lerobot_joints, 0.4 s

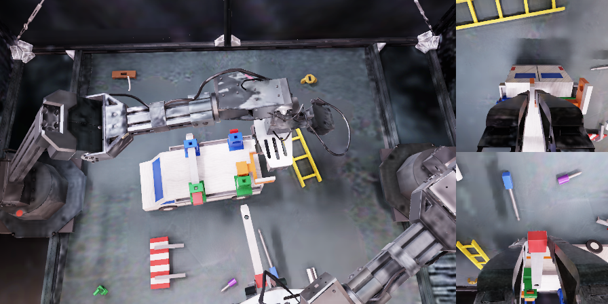R joints 34 31 -28 164 -94 115, -214 -41 149, 29 5 -96, -18 98 0, 19. L joints 7 40 -45 -2 95 -2, 55 -59 154, -2 0 -100, -99 -13 2, 5. Camera -188 29 822, 34 -2 -94, -3 -100 1
{"right_j1.pos": 34.4, "right_j2.pos": 31.2, "right_j3.pos": -28.2, "right_j4.pos": 164.1, "right_j5.pos": -94.3, "right_j6.pos": 114.7, "right_grip.pos": 28, "left_j1.pos": 7.0, "left_j2.pos": 39.7, "left_j3.pos": -44.6, "left_j4.pos": -1.6, "left_j5.pos": 94.6, "left_j6.pos": -1.7, "left_grip.pos": 8}

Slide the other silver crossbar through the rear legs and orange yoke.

{"right_j1.pos": 31.9, "right_j2.pos": 29.2, "right_j3.pos": -25.2, "right_j4.pos": 165.7, "right_j5.pos": -92.4, "right_j6.pos": 115.9, "right_grip.pos": 0, "left_j1.pos": 7.0, "left_j2.pos": 39.7, "left_j3.pos": -44.6, "left_j4.pos": -1.6, "left_j5.pos": 94.6, "left_j6.pos": -1.7, "left_grip.pos": 0}
